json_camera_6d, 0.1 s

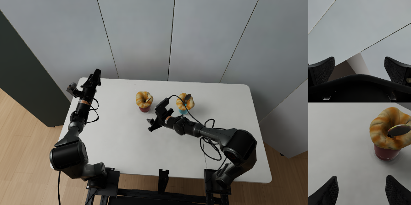R -5 77 977, -57 -10 81, 70 -58 42, 57. L -281 -133 873, 24 -94 23, -52 8 85, 99. Camera 1054, -1 -52 -86
{"right": {"position": [-0.005, 0.077, 0.977], "rotation": [-0.428, -0.809, -0.403, 0.701, -0.579, 0.417], "gripper": 0.057}, "left": {"position": [-0.281, -0.133, 0.873], "rotation": [0.820, 0.322, 0.473, -0.521, 0.080, 0.850], "gripper": 0.099}}

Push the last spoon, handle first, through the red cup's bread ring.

{"right": {"position": [-0.006, 0.097, 0.962], "rotation": [-0.526, -0.792, -0.309, 0.662, -0.610, 0.437], "gripper": 0.058}, "left": {"position": [-0.282, -0.133, 0.873], "rotation": [0.822, 0.320, 0.471, -0.519, 0.080, 0.851], "gripper": 0.100}}
